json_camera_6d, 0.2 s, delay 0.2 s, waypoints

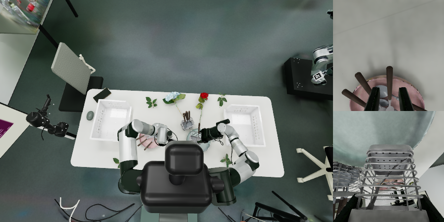R 261 209 1301, -66 34 67, -15 81 -57, 78. L -24 239 1333, 3 35 94, -33 89 -32, 26. Camera 1434, 0 -35 -94
{"right": {"position": [0.261, 0.209, 1.301], "rotation": [0.737, 0.475, 0.481, -0.153, 0.810, -0.566], "gripper": 0.078}, "left": {"position": [-0.024, 0.239, 1.333], "rotation": [0.943, 0.299, -0.146, -0.331, 0.887, -0.323], "gripper": 0.026}}

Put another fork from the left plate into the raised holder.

{"right": {"position": [0.262, 0.209, 1.302], "rotation": [0.737, 0.476, 0.480, -0.155, 0.810, -0.566], "gripper": 0.036}, "left": {"position": [-0.024, 0.254, 1.371], "rotation": [0.944, 0.297, -0.147, -0.329, 0.886, -0.325], "gripper": 0.026}}
